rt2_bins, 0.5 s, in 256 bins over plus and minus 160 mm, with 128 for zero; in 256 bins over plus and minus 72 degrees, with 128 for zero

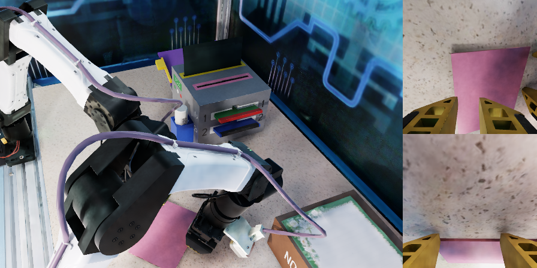R 343 -158 14, -23 29 -93, -75 -66 -2, 55. L 272 -71 48, 20 -23 -95, 63 -71 31, 18. Camera 160 -514 658, 32 67 -67, 91 -41 3

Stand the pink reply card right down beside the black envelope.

0 128 128 128 128 128 128 107 122 136 96 127 128 128 206
